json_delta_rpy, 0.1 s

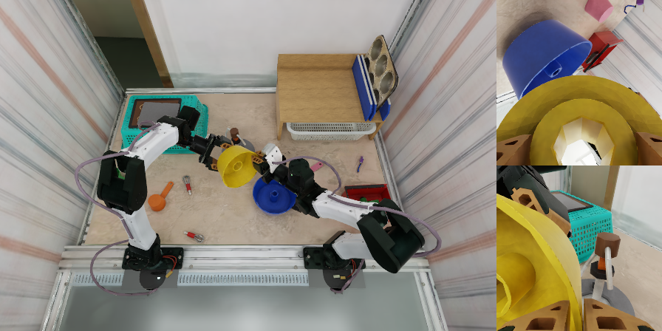R 290 -43 190, 66 74 -13, 75 -66 9, 5. L 298 48 169, -21 -88 -43, 60 -46 65, 56. Camera -168 -28 960, 48 1 -88, 0 -100 -1

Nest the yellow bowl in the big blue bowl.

{"right": {"grip": 0.00}, "left": {"position": {"x": 0.0, "y": -0.6, "z": -0.1}, "rotation": {"roll": 0.1, "pitch": -0.1, "yaw": 0.1}, "grip": 0.16}}
